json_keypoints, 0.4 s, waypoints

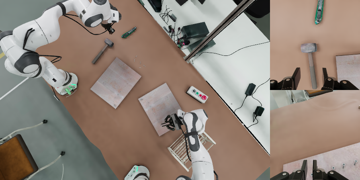R 416 -304 98, -77 23 -60, 38 92 -13, 15. L 517 533 324, -1 9 -100, 12 -99 -9, 44. Camera 325 -31 1357, 7 9 -99, 78 -62 0
{"right": {"points": [508.5, -331.5, 169.1, 409.7, -319.7, 99.8, 422.7, -288.0, 95.3]}, "left": {"points": [518.0, 521.5, 443.3, 520.9, 500.9, 320.8, 513.3, 564.5, 326.8]}}

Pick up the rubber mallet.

{"right": {"points": [477.6, -348.5, 223.0, 380.3, -312.4, 154.8, 429.3, -276.2, 134.3]}, "left": {"points": [490.2, 528.5, 333.3, 495.0, 519.5, 209.5, 482.2, 581.4, 221.2]}}
